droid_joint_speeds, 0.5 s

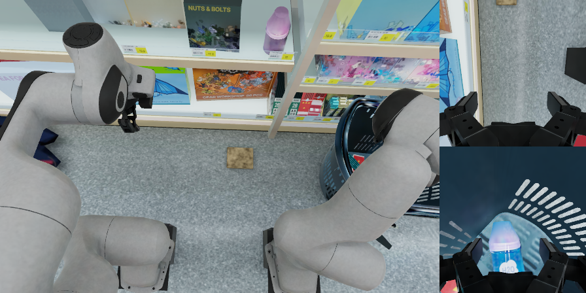R joints -24 33 -31 -135 -30 189 -10, 346 -715 98, 12 -43 -90, -79 -58 17, 70. L joints 0 -41 1 -152 -1 113 45, 341 247 390, 3 -2 -100, -100 0 -3, 85. Camera -14 5 1114, 34 1 -94, 4 -100 1

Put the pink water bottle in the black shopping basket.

[0.01, -0.06, 0.00, -0.04, 0.00, -0.04, -0.03, 0.12, 0.00, 0.00, 0.00, 0.00, 0.00, 0.00, 0.00, 0.00]
